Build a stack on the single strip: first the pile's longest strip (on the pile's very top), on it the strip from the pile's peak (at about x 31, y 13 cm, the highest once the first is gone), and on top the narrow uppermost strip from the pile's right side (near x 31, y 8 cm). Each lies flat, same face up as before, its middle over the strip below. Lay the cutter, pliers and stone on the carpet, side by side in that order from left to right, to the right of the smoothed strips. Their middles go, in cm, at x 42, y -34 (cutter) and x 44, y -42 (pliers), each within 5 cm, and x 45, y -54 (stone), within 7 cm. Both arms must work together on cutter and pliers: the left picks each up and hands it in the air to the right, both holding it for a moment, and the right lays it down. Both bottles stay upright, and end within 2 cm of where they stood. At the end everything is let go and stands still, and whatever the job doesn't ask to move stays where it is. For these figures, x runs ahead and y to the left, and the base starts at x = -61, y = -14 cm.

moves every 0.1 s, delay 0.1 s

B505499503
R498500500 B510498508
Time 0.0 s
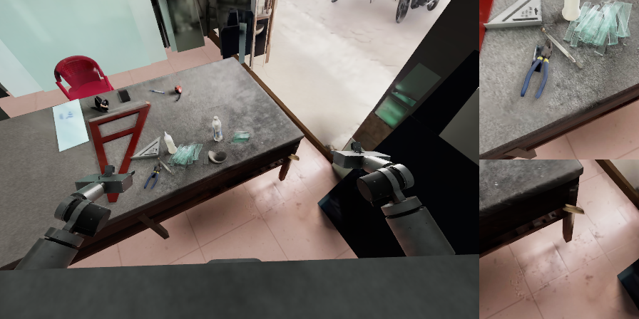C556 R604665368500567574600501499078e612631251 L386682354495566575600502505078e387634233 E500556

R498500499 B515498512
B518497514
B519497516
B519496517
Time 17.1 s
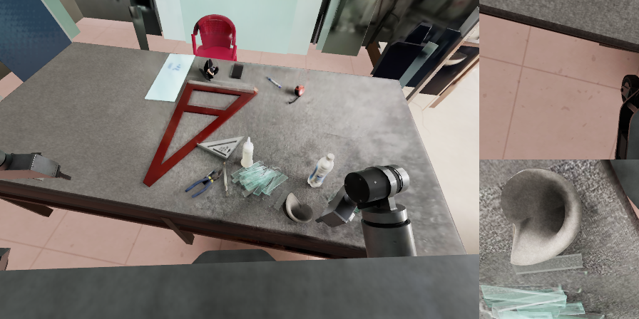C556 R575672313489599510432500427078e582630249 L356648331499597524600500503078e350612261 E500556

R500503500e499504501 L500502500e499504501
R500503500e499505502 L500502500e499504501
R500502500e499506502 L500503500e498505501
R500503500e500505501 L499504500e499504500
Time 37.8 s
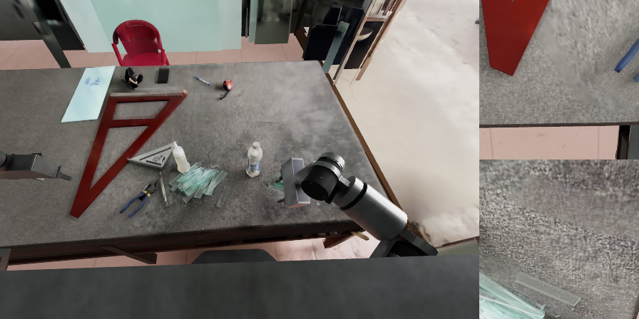C557 R537679331474595519502520402071e595624268 L354649330500597524600500502078e347612260 E500556

B500479480
B500479480
B501480480
B501480480
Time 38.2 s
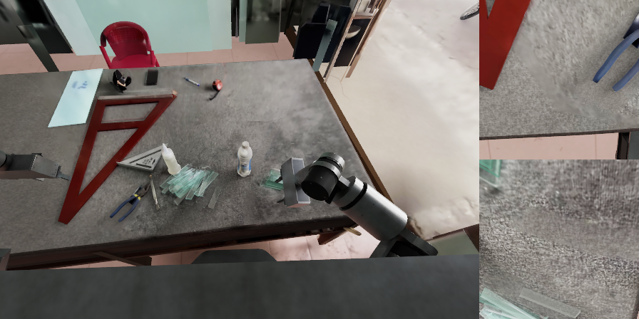C556 R540679334474595519504520402071e600624273 L358649331499597524600500503078e352612261 E500556

B501480480
B501479479
B501479480
B501479480
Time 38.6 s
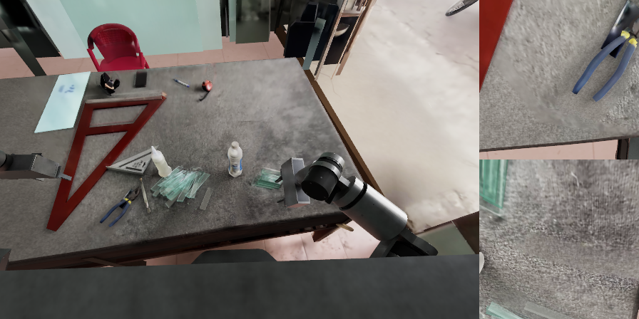C557 R540679333474595518504520402071e599623271 L357648328499597524600500504078e352612258 E500556

B501479480
B500480480
B500480480
B500480479
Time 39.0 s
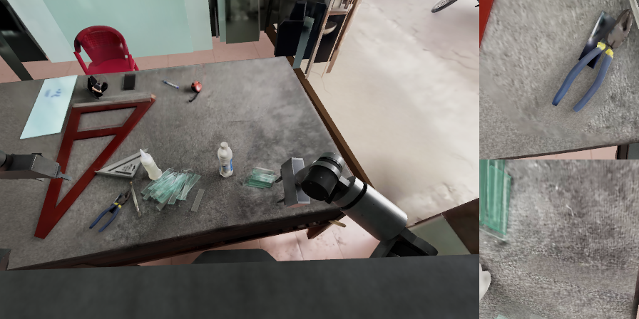C557 R540679331474595519502520402071e598624268 L357649330500597524600500502078e351612259 E500556

B501479480
B501479480
B501479480
B501479480
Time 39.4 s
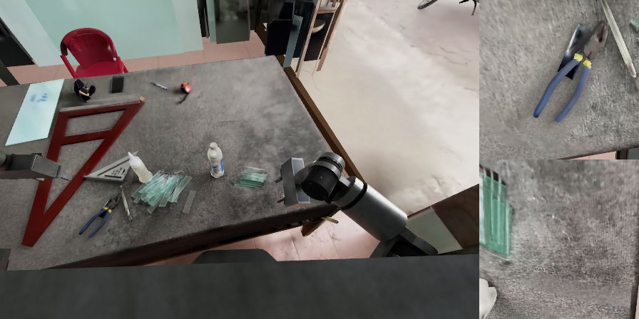C556 R539680333474595519504520402071e598625272 L356650329499597524600500504078e351613259 E500556

B501480480
B501480480
B501480480
B501480480
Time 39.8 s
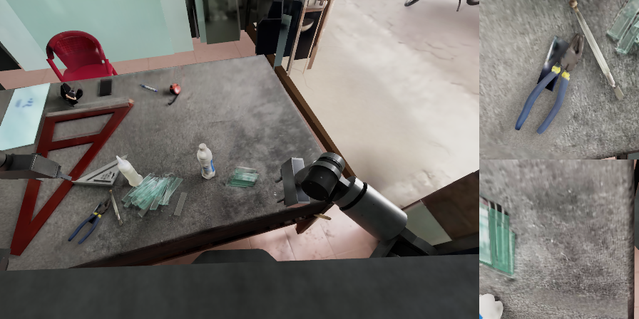C556 R541679335474595519504520402071e600623274 L359648332499597524600500503078e353612261 E500556

B501484485
B501489490
B501494495
hold
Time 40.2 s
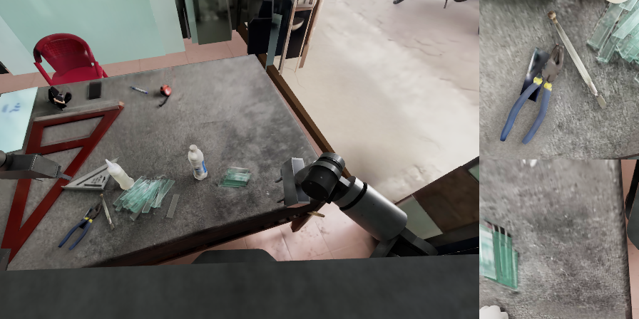C556 R540680333474595519504520402071e599625271 L358650329499597524600500503078e352613259 E500556

hold
hold
hold
L499507496501502500494
L497515493501504500494
